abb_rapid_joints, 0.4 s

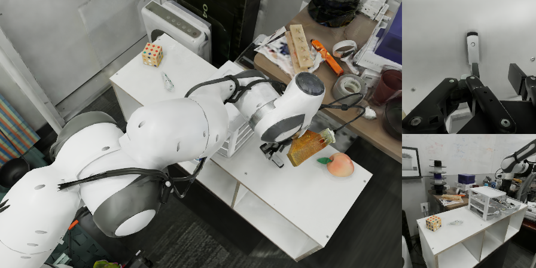R joints -14 44 -3 -80 3 122 -93, 692 -200 378, -4 1 -100, -97 25 4, 43. Camera 215 -326 1333, 35 31 -89, 67 -75 0
MoveAbsJ [-13.6,43.7,-3.5,-80.0,2.7,122.2,-93.2], vmax, fine, tool0;
g_MoveTo 42.8;

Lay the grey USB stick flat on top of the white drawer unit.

MoveAbsJ [-14.9,47.8,-2.6,-76.0,2.1,123.8,-97.9], vmax, fine, tool0;
g_MoveTo 38.6;
